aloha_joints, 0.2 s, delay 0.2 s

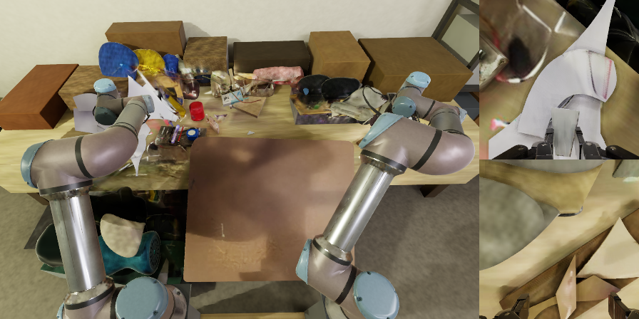R joints 54 -43 60 -113 -86 145, 741 -660 77, 10 0 -99, -1 -100 -1, 88. L joints 101 -42 61 -114 -87 -27, 765 606 60, 8 6 -99, -64 77 0, 25. Camera -108 36 922, 63 1 -78, -1 -100 -2
[1.765, -0.726, 1.061, -1.983, -1.523, -0.480, 0.29, 0.941, -0.746, 1.053, -1.967, -1.506, 2.532, 1.00]

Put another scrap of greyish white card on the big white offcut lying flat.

[1.766, -0.703, 1.084, -2.029, -1.523, -0.480, 0.00, 0.941, -0.746, 1.053, -1.967, -1.506, 2.532, 1.00]
